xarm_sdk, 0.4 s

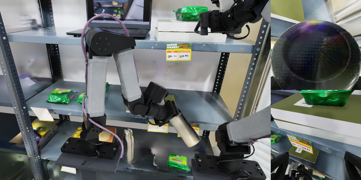R 236 -149 433, 84 37 -39, 41 -91 1, 89. L 228 -68 66, 59 -64 -49, -12 -67 74, 58. Camera -458 0 498, 90 14 -42, 16 -99 2
right.set_servo_cartesian([235.5, -148.6, 432.8, 178.3, -67.2, 25.5])
right.set_gripper_position(844)
left.set_servo_cartesian([227.7, -68.2, 66.2, 123.6, -27.8, 25.2])
left.set_gripper_position(550)

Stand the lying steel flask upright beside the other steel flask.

right.set_servo_cartesian([257.8, -147.8, 494.2, 192.1, -66.7, 7.8])
right.set_gripper_position(849)
left.set_servo_cartesian([215.0, -29.3, -6.4, 139.3, -32.9, 30.5])
left.set_gripper_position(168)
